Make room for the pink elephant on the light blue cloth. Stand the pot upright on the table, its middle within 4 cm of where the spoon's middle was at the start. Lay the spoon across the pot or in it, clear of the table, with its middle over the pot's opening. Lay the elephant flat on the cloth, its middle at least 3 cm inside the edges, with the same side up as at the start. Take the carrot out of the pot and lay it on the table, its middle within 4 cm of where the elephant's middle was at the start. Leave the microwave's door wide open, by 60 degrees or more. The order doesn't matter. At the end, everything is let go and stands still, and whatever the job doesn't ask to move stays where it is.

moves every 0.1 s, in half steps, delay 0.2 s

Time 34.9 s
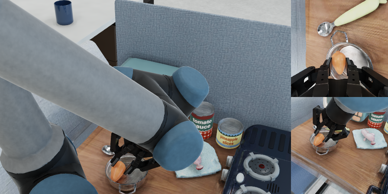C534 R484655405452586516582551473028

R500500500500500500472
hold
hold
R504480498
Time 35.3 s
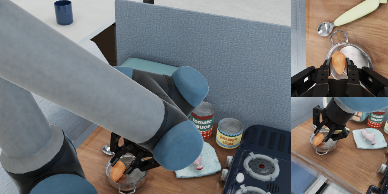C534 R484655405452586516582551473028

R508460497
R510432499
R510408501
R504416504495512494490
R495428508489524489490
R476450518480548480490
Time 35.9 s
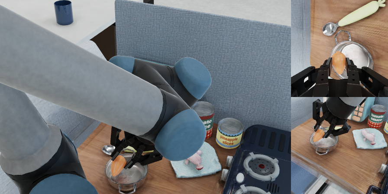C534 R485647405452586516582551473028

R462466525474566476490
R447480534468582469490
R435488539465592467490
R426494542463598465490
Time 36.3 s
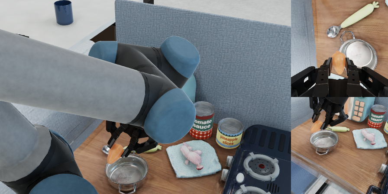C534 R482642407462591516578541452028

R422496544461602463490
R424500542463600463490
R428504540463600463490
R439508535467590465490
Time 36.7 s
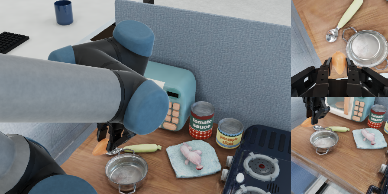C534 R474641411480597512558521422028

R447510532473580468490
R455532528480560476490
R464556527489538483490
R474564520495522492490
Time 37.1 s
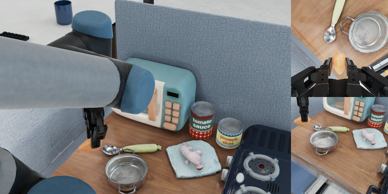C534 R467643414496600502529503404028

R485568515498510496490
R491560507
R496552504
R498536500
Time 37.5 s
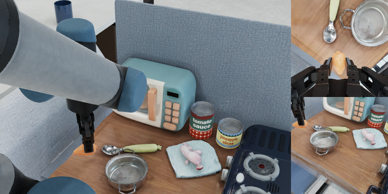C534 R464650417499600500521500402028

R498524500
R500512500
R500506500
hold
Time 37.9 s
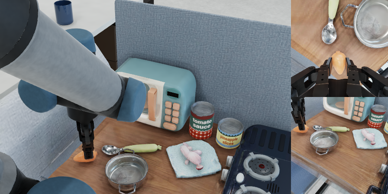C534 R464654417499600500521500402028

hold
hold
R500500500500500500518
R500500500500500500518
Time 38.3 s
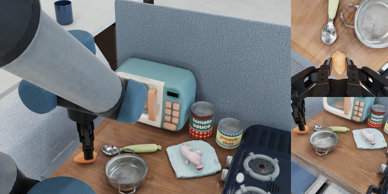C534 R464655417500600500521500402028

R500500500500500500518
R500500500500500500518
R500480500500500500518
R500460500
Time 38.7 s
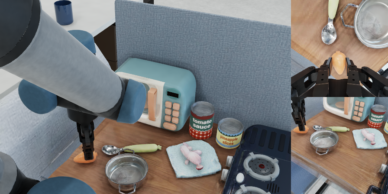C534 R464655417500600500521500402041

R508430503
R518404505
R559418517500508498500
R594440526500514498500
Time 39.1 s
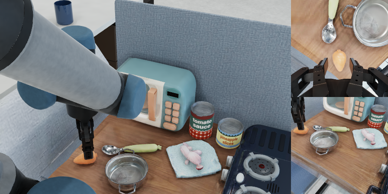C534 R464650417499600500521500402045

R634472535500522498500
R663494544500526500500
R663508542502526500500
R657514541502524500500
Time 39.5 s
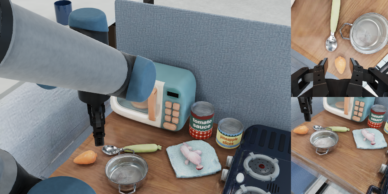C534 R475644420500600499514499401045

R628512533502518500500
R602510527502514500500
R569506518500510500500
R543502514
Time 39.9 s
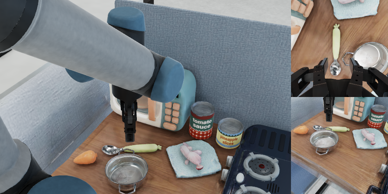C534 R493646424500600500505500400045

R525500508
R514498505
R508498505
R506496504
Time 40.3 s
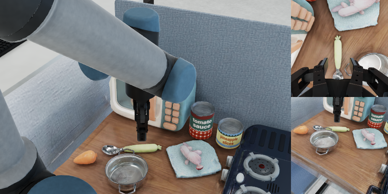C534 R497646425499600499503499400045

R506496502
R504496502
hold
hold
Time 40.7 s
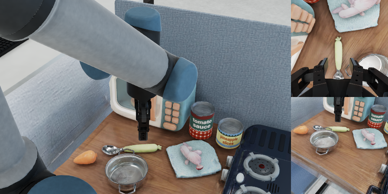C534 R498646426500600500502500400045

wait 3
R498514500
R498528500500498500500
R498550500
R498568500
R496570500
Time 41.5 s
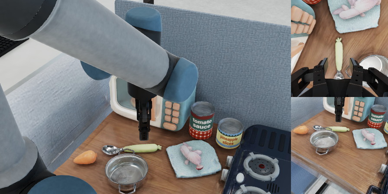C534 R498647426500600500502500400045

R496568498
R496558498
R496548498
R496534498
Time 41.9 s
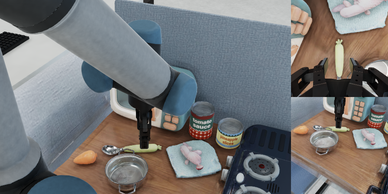C534 R498655426500600500503500400045

R496522498
R496514498
R496510498
R496506498500498500460
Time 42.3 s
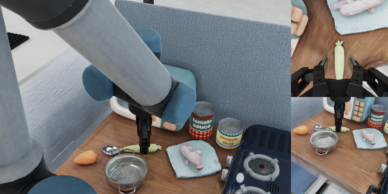C534 R498658426500600500503500400045

R496504498500498500460
R496502498500498500460
hold
R498500498500500500464
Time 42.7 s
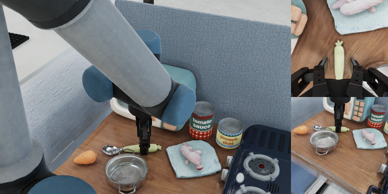C534 R498659426500600500503500400037

R500500500500500500479
R500500500500500500481
R500500500500500500481
R500482500500500500481
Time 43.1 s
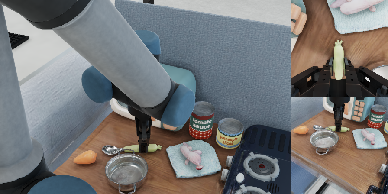C534 R498659426500600500504500400019

R500466500
R500426498
R500392500
R498382470
R497384438
R492414397
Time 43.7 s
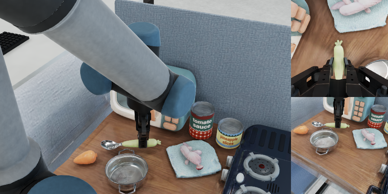C534 R498651425500600500504500400019

R491446365
R489490369
R490524383
R493544417
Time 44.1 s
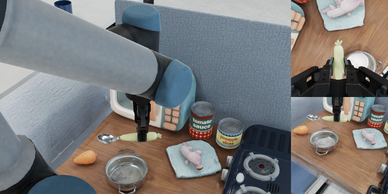C534 R497641413500600500504500400019

R494554449
R498550472
R499544488
R500530494
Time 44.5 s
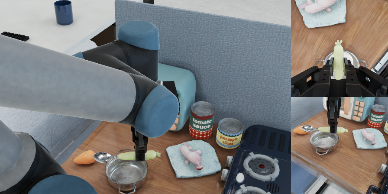C534 R496647403500600500504500400019

R502518498
R502508498
hold
hold
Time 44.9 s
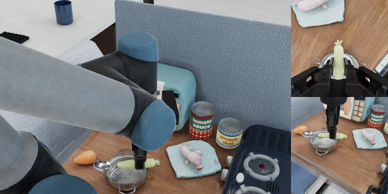C534 R495650403500600500504500400019

hold
hold
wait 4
R500500502500500500517
R500498502500500500517
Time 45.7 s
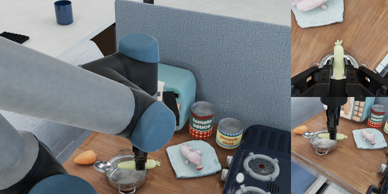C534 R496650402500600500504500400019

R500498502500500500517
R500498502500500500517
R500480502500500500517
R500460500
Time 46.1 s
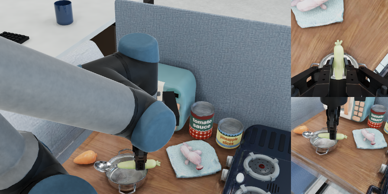C534 R496650402500600500504500400034

R501438508
R503422514500498500500
R505422533502480496500
R508426547505464492500
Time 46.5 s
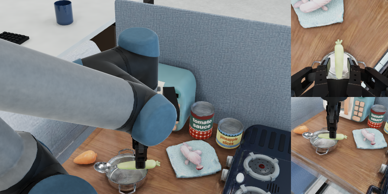C534 R496645403500600500504500400036

R512432577509438487500
R515438604512418481500
R520440626514404477500
R522440642516396475500
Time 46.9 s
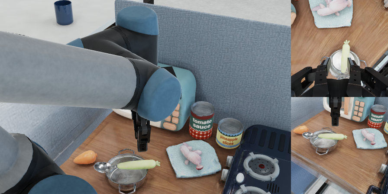C534 R497637410503600503521502402036

R522442646516394475500
R522442648516394475500
R519448636514404477500
R518454622512412481500
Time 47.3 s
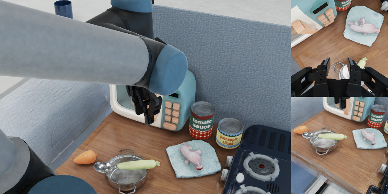C534 R500629426510599512560504420036

R514464595509432485500
R510472575507446489500
R506482549505466492500
R503490530502478494500
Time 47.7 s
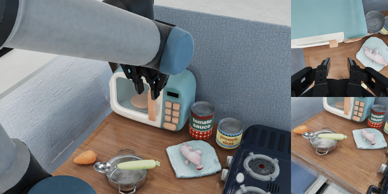C534 R502624440512597520584502445036

R503494516502488496500
R501498508500494498500
R502498504
hold
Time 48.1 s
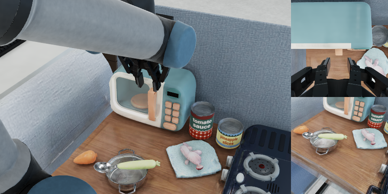C534 R502623443512597523588500453036

hold
hold
hold
hold
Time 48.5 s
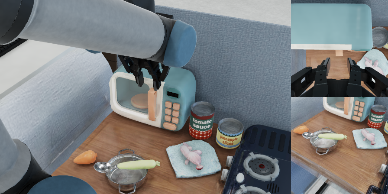C534 R502623444512597522589500453036

hold
R502518504
R503536508
R505552512
R507564515
R505562512
R505556510
R501540506
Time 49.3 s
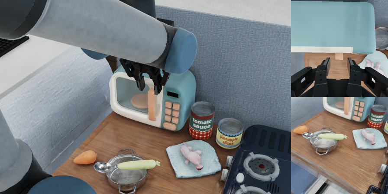C534 R503629446512597523589500453036

R500528504
R500516500
R498510500
R498506498
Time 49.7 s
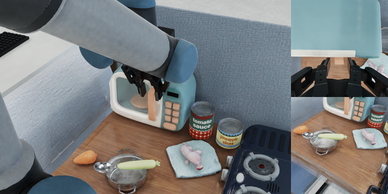C534 R504633447512597523589500453036

R498506498
R498504498500502500464
R498502498500502500464
R498500498500502500464
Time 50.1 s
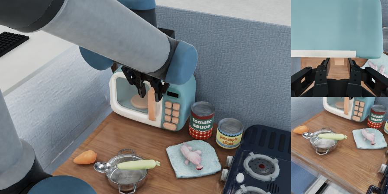C534 R503634447512597522588500453036

R500498500
R500498500500500500473
R500498500502500500480
R500498500502500500480
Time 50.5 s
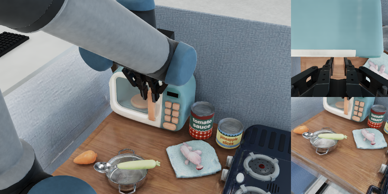C534 R503634446512597522588500453020

R500498500502500500480
hold
hold
R498498498500502500490
R496498496500506500490
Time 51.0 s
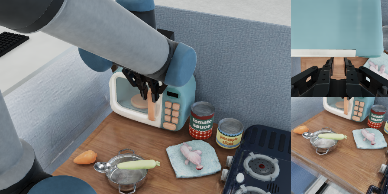C534 R503634446512597523588500453020

R489498487500514500490
R484498479500522500490
R473498468500536500490
R463498459500546500490
R450498454500558500490
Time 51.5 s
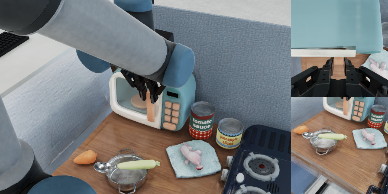C534 R502634444513597522585500447020

R440498451500566500490
R432498452500570500490
R426498454500574500490
R421498459500574498490
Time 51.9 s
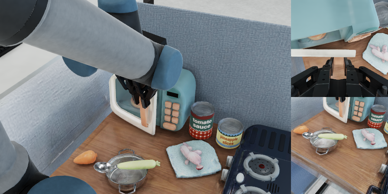C534 R496634439518597518569501428020

R417498465500576498490
R414498473500576498490
R411498479500576498490
R411496487500574500490
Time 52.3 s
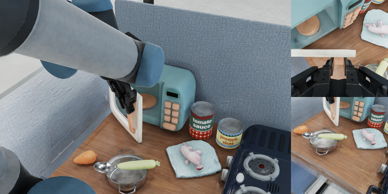C534 R486634434523597511544500410020

R410496493498574500490
R414496501498572500490
R419496507498570498490
R429498512500560498490
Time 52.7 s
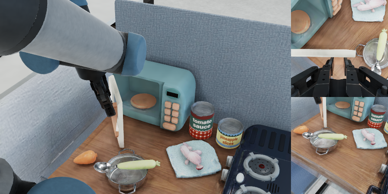C534 R475634432525597504514500401020

R439498515500552498490
R455498514500540498490
R467498511500530498490
R479496508500518498490
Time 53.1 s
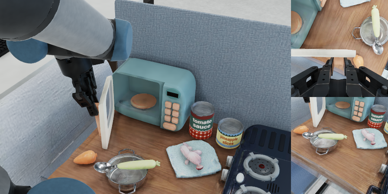C534 R466634433525597497489500401020

R489496507500510498490
R496496506
R500496504
R502496504
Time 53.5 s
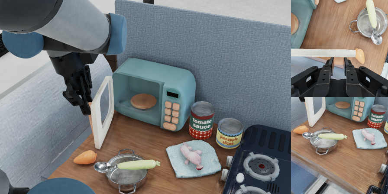C534 R464634434525597495481500402020

R502496504
R502498504
R502498504
hold
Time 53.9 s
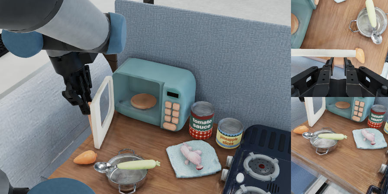C534 R464634434525597495481500402020

hold
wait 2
R500498500500500502520
R500498500500500502520
R500498500500500502520
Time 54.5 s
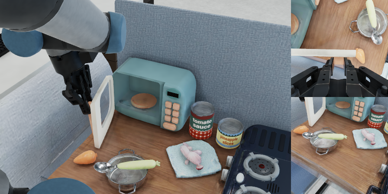C534 R464634434526596495481500402020

R500498500500500500520
R494480501500500500519
R490460501
R488420497500500500540
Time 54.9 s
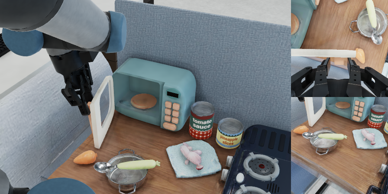C534 R464633435525597495481500402040

R489384493500500500540
R505370482500500500540
R520366474500500500540
R525388470500500500537
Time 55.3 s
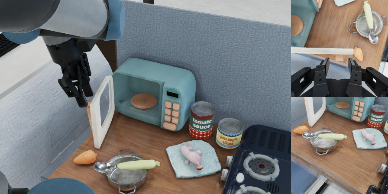C534 R463623435525597495481500402049

R526410472500500500521
R520442480500500500506
R513466485500500500505
R507482491
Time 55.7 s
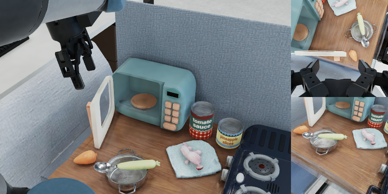C534 R466610432525597495481500402083

R502492494
R500496496
hold
hold
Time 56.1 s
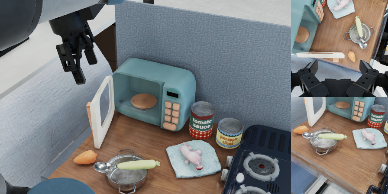C534 R467608431525597495481500402085

hold
hold
hold
hold
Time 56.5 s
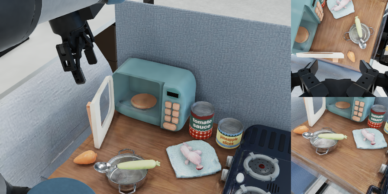C534 R467607431525597495481500402085

hold
hold
hold
hold
